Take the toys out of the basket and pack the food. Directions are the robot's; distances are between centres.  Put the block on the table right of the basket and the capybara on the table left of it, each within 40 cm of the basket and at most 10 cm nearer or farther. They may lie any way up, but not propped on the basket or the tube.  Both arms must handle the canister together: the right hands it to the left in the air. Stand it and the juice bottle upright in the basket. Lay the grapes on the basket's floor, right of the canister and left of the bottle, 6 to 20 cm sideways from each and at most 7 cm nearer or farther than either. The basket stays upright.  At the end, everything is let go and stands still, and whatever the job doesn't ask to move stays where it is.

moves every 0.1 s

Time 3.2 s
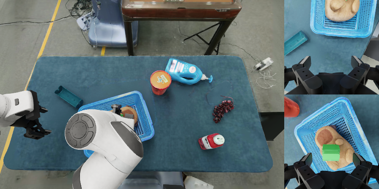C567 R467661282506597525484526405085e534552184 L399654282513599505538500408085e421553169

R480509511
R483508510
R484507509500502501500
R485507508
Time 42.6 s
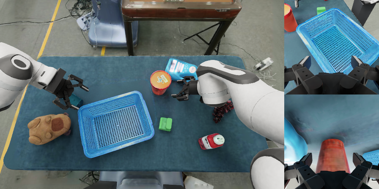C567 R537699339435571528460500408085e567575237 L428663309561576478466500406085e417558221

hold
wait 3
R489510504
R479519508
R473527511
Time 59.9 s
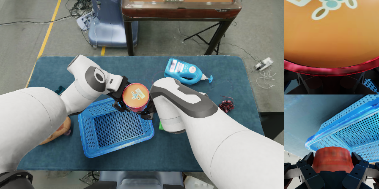C567 R490681309434571524466500406078e545557214 L483683311561576479466501406079e432563230

L499499501499500500460
L499499500499500500460
L499499500499500500460
hold
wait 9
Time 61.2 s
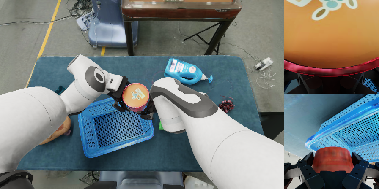C567 R490681309434571524466500406078e545557214 L483683311561576479466501406078e432563230

R500499500500499500514
R500499500500499500507
R500499500500499500507
hold
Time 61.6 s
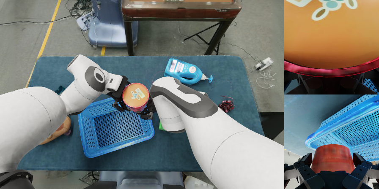C567 R489680310433570524467501406085e545557213 L483683311561576479467501406078e432563230

R503503499
R504505499
R504505498
R504505498
R504505499
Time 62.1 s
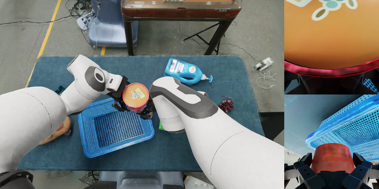C567 R489680310433570524467501406085e544557213 L483683311561576479467501406078e432563230

R504505499
R503505499
R511504497 L499498500
R519504494 L499498501
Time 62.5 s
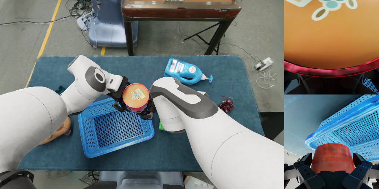C567 R490680309433570523467500406085e545557213 L483683311561576478466500406078e432563230

R528503491 L498498501
R534502489 L498498502
R538492486 L489498504501501501490
R539482484502496497500 L481498508
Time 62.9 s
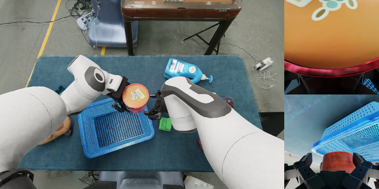C567 R500681309433570524465499406085e546556211 L483683310561576477466499406078e432563231

R528481482502495497500 L480498509
R530482482502493495500 L479497508502505501490
R532485483502491493500 L479497506502509500490
R527490484501491493500 L483497506502509500490
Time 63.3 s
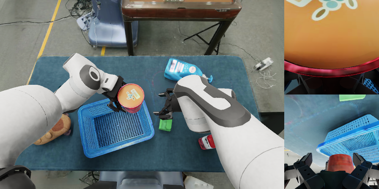C567 R511675308435573522471502404085e546554205 L477683310559576474463498407078e431563231

R532494487501489492500 L484498504502512499490
R535497490502487491500 L486499502502515499490
R534499492502487491500 L487500501503515499490
R536498496502486491500 L487500501503517500490
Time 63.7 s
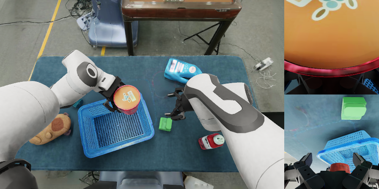C567 R523675306440579516481506402085e548554203 L474683308556576467451498413078e430564233

R538498499503484491500 L487500499503518500490
R534498500503484492500 L488499499502518499490
R536499502504484492500 L488499500502518499490
R537501503504483491500 L487499499502519499490
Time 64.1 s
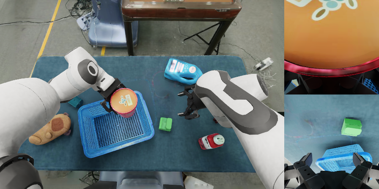C567 R538673306449585510496509401085e550554204 L470683305548576456435498424078e430566235

R533503503503483492500 L487499500503518499490
R534503504503482492500 L488499500503519499490
R536504505503482492500 L488499499503519499490
R533504506503483493500 L489499500502518499490
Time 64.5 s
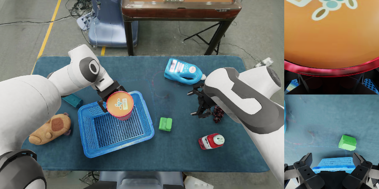C567 R550673307456590506509511401085e552554205 L467683302541576450424498435078e430567236

R535503506502482492500 L490499500502519498490
R536503506502481492500 L490499499502520498490
R533503506502482493500 L491499500502519498490
R534503507503482493500 L491499499502519498490
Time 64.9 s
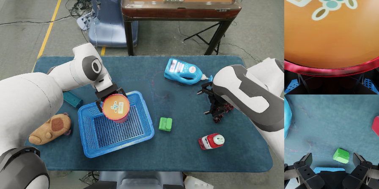C567 R563673307465594502524511404085e555555207 L463683300532576443414498449078e431568237

R536503507503481492500 L491499499502520498490
R533503507502482493500 L492499499502518499490
R535503507502482492500 L491499499502519499490
R536503508502481492500 L491499499503520498490
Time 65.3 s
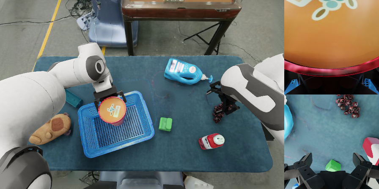C567 R576674308475597500538510408085e558556209 L460683297522575438406498465078e431568238

R533503508502482493500 L492499499503519498490
R535503509502482492500 L492499499502519498490
R537503509502481492500 L492498498502520499490
R534503509502482492500 L493498498502519499490
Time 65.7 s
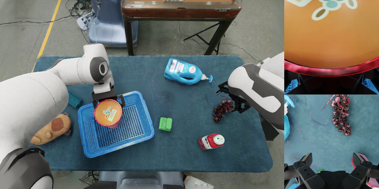C567 R590673309485599498552506415085e560557211 L457683294511575435402498482078e432568238

R535503511503482492500 L492498498502520498490
R537504512503481491500 L491498497502522498490
R530504512503484493500 L492498498502519498490
R528505512503484493500 L491498495502521498490
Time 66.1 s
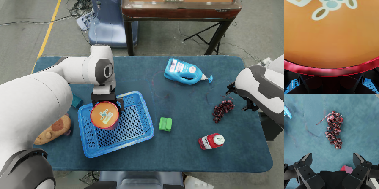C567 R602673309495600498563502422085e563558212 L454683292499575434400499500078e433568238

R527505512503484493500 L490497493502523498490
R517504511503487495500 L488497490502526498490
R507504510502491498500 L487497487502528498490
R498504510502493500500 L487496485502528498490
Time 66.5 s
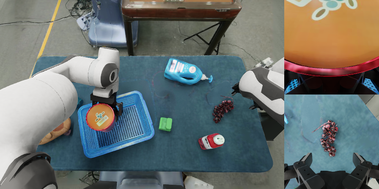C567 R609673310500600499569499427085e564559213 L450684290484575435403499523078e435568237

R495503510502494500500 L486494485502528498490
R494503509501495500500 L486494485503528498490
R493503509501495500500 L486495486504528497490
R493503508501496500500 L488503488504526496490
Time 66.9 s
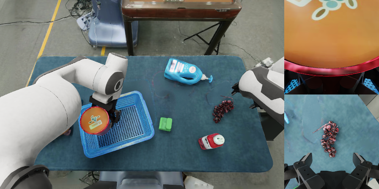C567 R609674311500600499571499429085e564559214 L445684286467573440412499547078e436566233

R494503506501497500500 L490510489505524496490
R496502504 L492524492504519496490
R498500501 L495535494504515496490
L498543498504510497490
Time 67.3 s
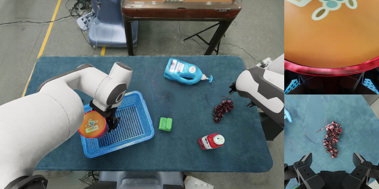C567 R607675313500600500572500431085e564559214 L442690283459574446420500560078e436565232

L500549501503507497490
L502542503503505497490
L504541505503504497490
L504536506503503498490
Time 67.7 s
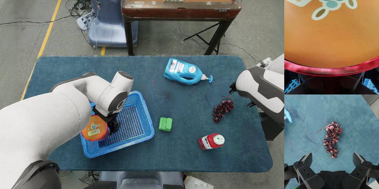C567 R608674313500600500572500431085e564559214 L442701281458574447422501563078e437568236

L504532507504502498490
L504523508504502498490
L504520509504501498490
L504517510505501498490
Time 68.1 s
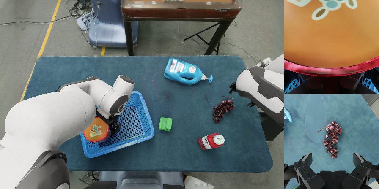C567 R608674313500600500572500431085e564559214 L442708281458574447423502564078e439571240

L504517510505501498490
L504516510505501498490
L504514510504501498490
L504513510504501499490
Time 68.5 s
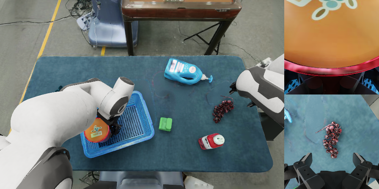C567 R608674313500600500572500431085e564559214 L442711281458574448423501564078e439572241

L504514510504501499490
L504515511504501498490
L505513511505501498490
L505511511505500498490
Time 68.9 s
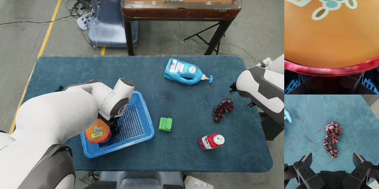C567 R608674313500600500572500431085e564559214 L442713280458574448423501564078e439574242

L505508511504500498490
L505506511504501498490
L505505511504501498490
L505505511504501498490
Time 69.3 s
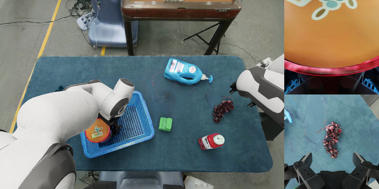C567 R608674313500600500572500431085e564559214 L442714281458575449423501564078e439574243

L504504509504500499490
L503503506
L502502503
hold
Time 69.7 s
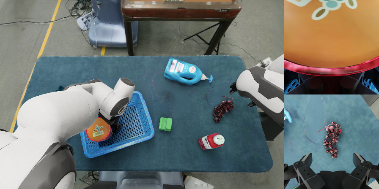C567 R608674313500600500572500431085e564559214 L443715283458576451423499564078e439574243

hold
hold
hold
hold
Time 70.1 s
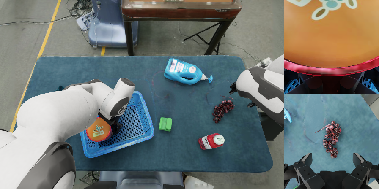C567 R608674312500600500572500431085e564559214 L443715283459577451423500564078e439574243

L500499499499500500514
L500499499499500500507
L500499499499500500507
hold
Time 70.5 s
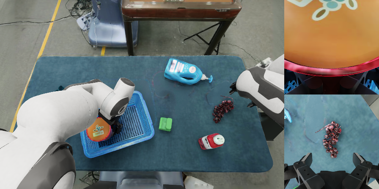C567 R608674312500600500572500431085e564559214 L443715283459577451423500564085e439574243

hold
hold
hold
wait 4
R501514501 L503491504
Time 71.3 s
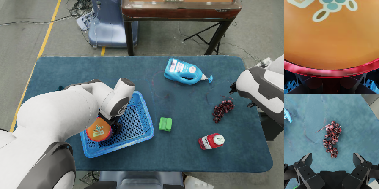C567 R608674312500600500572500431085e564559214 L443715283458576450423500564085e439574243

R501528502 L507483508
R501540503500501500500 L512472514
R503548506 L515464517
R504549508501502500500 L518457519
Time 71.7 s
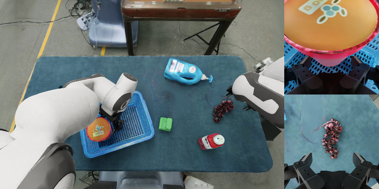C567 R607683311499600499572500430085e566561217 L445709287457575450423499564085e439574243

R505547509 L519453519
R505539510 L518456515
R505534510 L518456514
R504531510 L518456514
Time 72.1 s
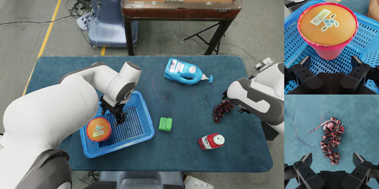C567 R607693311497600499570501429085e570565222 L450697293457575451423498564085e439572240

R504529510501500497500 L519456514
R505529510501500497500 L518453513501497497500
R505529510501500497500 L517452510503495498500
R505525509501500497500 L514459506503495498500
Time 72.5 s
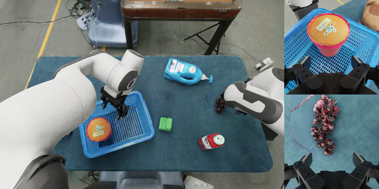C567 R607700311497600500569502428085e572567225 L453684298458576450422498562085e439570239

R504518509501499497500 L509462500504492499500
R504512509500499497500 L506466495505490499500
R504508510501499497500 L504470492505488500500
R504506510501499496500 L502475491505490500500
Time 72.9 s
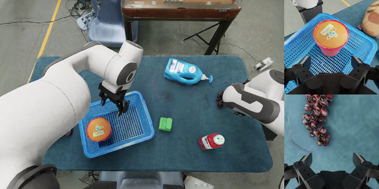C567 R607702311497600499569502428085e572568226 L455676299462578451418496557085e438567235

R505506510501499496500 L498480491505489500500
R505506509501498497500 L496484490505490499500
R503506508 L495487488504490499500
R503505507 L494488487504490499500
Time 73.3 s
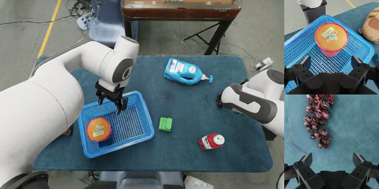C567 R608703313499600500570501428085e572569227 L454671299465580451414493550085e436565233

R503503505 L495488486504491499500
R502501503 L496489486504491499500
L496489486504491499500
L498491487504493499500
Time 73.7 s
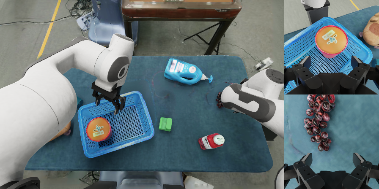C567 R608704314500600500570501429085e573570228 L452669298468580450411492544085e435564231

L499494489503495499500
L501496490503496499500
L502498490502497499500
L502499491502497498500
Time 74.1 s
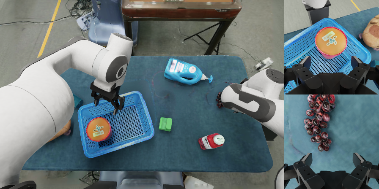C567 R608704314500600500570501429085e573570228 L451668298468581450410491543085e435563229

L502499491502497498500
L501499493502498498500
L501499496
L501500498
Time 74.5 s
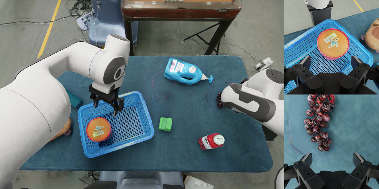C567 R608704314500600500570501429085e573570228 L451667296471582450409492540085e434562227

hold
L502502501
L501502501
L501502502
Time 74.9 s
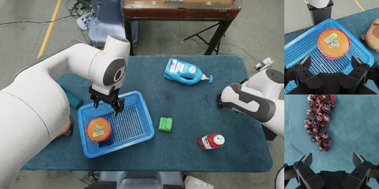C567 R608704314500600500570501429085e573570228 L452667295471582451409492541085e434561226

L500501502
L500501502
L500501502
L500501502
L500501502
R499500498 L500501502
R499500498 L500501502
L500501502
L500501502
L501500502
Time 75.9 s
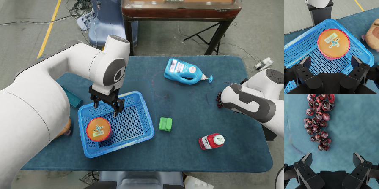C567 R608704314500600500570500429085e573570228 L452668295471582451409492541085e434561226

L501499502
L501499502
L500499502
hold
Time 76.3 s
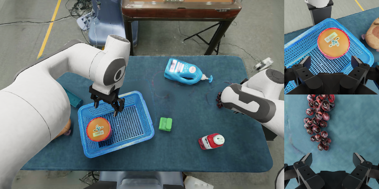C567 R608704314500600500570500429085e573569228 L452668296471582451409492541085e434561227

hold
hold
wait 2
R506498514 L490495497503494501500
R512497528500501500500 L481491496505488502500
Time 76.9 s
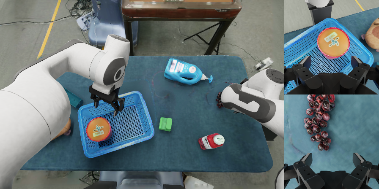C567 R608703314500600500570500429085e573570228 L451668296471582451408491539085e434561226

R513497532 L480490495506487501500
R517499542 L473489493508484501500
R519503548 L469490490510482500500
R517507544 L473493488509484500500
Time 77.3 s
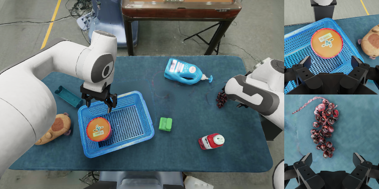C567 R613699324500600501570501428085e575573231 L442665298477585452403486522085e431559223

R517508546 L469493486510483500500
R518509547499502500500 L466494485511480500500
R514509538 L462494485513478501500
R511509528 L459494484513476501500
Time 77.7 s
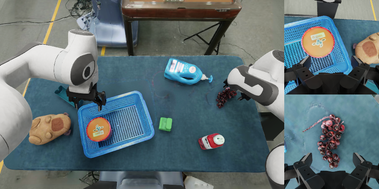C567 R616699331499600500569501428085e577578235 L433664297483588456402483504085e427557218

R507510518 L458493484514476500500
R505509512 L459493483514476500500
R505521510 L460493483514476500500
R504533510 L461494483514476501500
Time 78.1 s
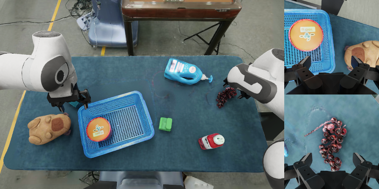C567 R616701333499600500569501428085e578580237 L418661296491593463404482478085e423554209

R504542508 L462495484514476501500
R505545508 L463495485514476501500
R506539509 L463495485514476501500
R507531509 L463495485514476501500
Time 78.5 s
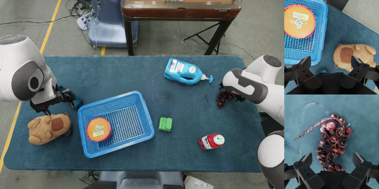C567 R616712333497600498569501427085e579585241 L405659295496596473413484454085e420552202

R507519510502500497500 L463495486514476501500
R507511510502500497500 L463496486513476501500
R506506509502500497500 L463496486513476501500
R506504509501500497500 L463496487513476501500
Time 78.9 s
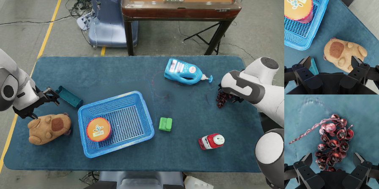C567 R616715333497600499569501427085e580587242 L392657294500599484427489432085e418551195

R506504508501500497500 L464497488513477501500
R506505507501500497500 L466497488513477501500
R505505506501500498460 L472498488512480501500
R503505504501500499460 L477498489511483501500
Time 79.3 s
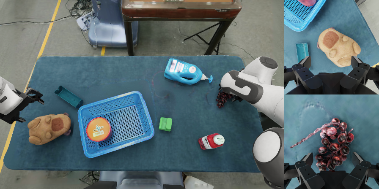C567 R617715335499600499569500427077e580588243 L379655293500600494444495417085e417551190

R502503502501500499460 L489500490508489501500
R501501501500500500460 L498501492505494500500
R500499500500500500460 L505502493504497500500
R500498500500500500460 L507503494503499500500
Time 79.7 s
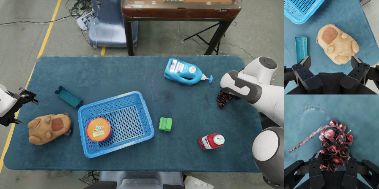C567 R618716336500600500569500427046e580589243 L376655292500600498450498413085e417551188

R499499498500500500460 L507503494
R499500498499500500460 L507503494
R499486498499500500460 L506502494
R499475498499500500460 L505501495
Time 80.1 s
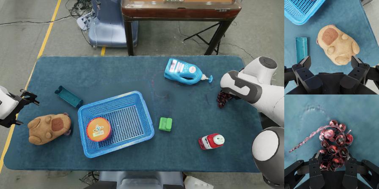C567 R618715336500600500569500427045e580589243 L377655291500600499451500413085e417551186

R499466497 L503500497
R498468496
R497468495
R496472495 L498500502
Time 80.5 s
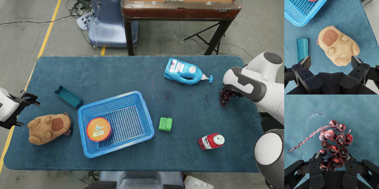C567 R618708337501600501569500427045e579586242 L378655290500600501450501413085e417551184

R496475494 L498501502
R495477493 L498501502
R495479493 L498501502
R495481493 L498501502
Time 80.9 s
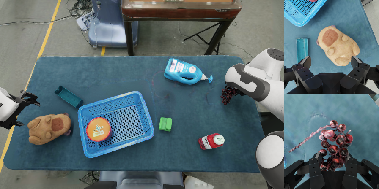C567 R619703337502600500569499427045e578584240 L378655290500600501451501413085e417551184

R494482493 L498501502
R494482493 L498501502
R494482493 L498501502
R494485493 L499501502
